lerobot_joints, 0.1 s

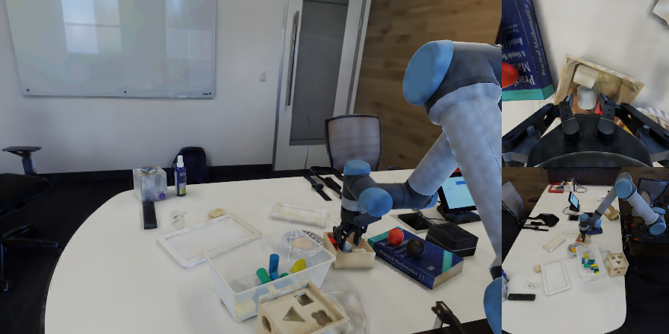R joints -190 -41 102 -156 -97 160, 637 -2 53, 6 -13 -99, -17 98 -14, 55. Camera -155 625 650, 90 -29 -34, -29 -96 6
{"j1.pos": -189.7, "j2.pos": -41.4, "j3.pos": 102.5, "j4.pos": -155.8, "j5.pos": -96.6, "j6.pos": 160.3, "grip.pos": 64}

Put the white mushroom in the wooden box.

{"j1.pos": -189.7, "j2.pos": -47.6, "j3.pos": 102.9, "j4.pos": -150.0, "j5.pos": -96.4, "j6.pos": 160.3, "grip.pos": 66}
